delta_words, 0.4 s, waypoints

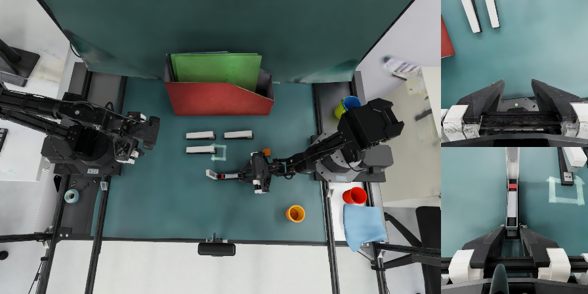R 98 961 184, -76 65 -4, -6 -1 100, 23. L -237 771 245, 24 97 -4, -15 0 -99, 42. Camera 975, 1 95 30, 100 -1 0

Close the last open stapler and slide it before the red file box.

R right 1 down 1 near 1 tipaway 0 open 20 L right 46 down 18 near 18 tipaway 3 ccw 2 tipright 5 close 1
